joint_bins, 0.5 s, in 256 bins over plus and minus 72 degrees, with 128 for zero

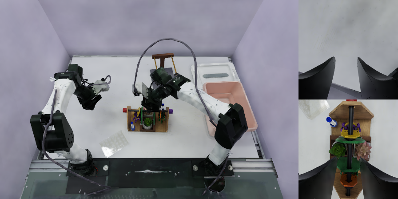R joints 42 99 86 -49 -29 -40, 259 9 166, 0 64 -77, 100 -1 0, 44. L joints 4 90 75 -66 19 64, 295 305 127, 17 -31 -94, -87 -49 1, 45. Camera -174 6 948, 52 0 -86, 0 -100 0

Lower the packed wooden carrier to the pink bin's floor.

129 128 128 129 128 128 123 128 128 128 128 128 128 126
